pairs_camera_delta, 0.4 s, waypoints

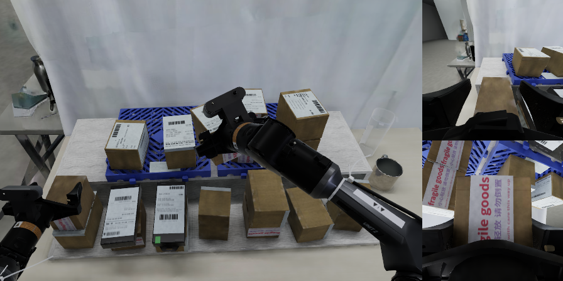R 24 -17 666, -29 -10 95, -89 39 -23, 76. L -374 115 735, -1 -50 87, 100 0 1, 100. Camera 828, 0 -71 -71

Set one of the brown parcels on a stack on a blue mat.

R: position x=-84 y=-48 z=+63 rotation rx=+3.9 ry=+6.0 rz=+11.9 grip=-16 | L: position x=+0 y=+30 z=+29 rotation rx=+0.4 ry=-0.1 rz=+0.1
